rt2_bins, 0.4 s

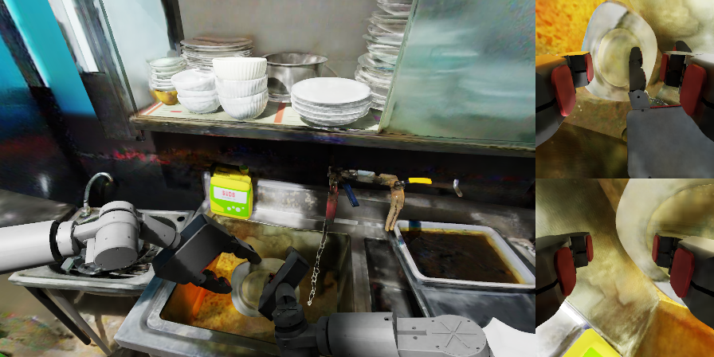R 714 -44 57, 73 -1 -68, -53 61 -58, 105. L 623 92 156, 30 -45 -84, 41 -74 54, 106. Base. Head 0 35. Camera 131 0 876, 81 1 -58, 0 -100 0

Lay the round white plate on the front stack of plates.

0 127 134 127 126 130 138 0 126 127 126 128 128 128 0 128 128 128 128 128
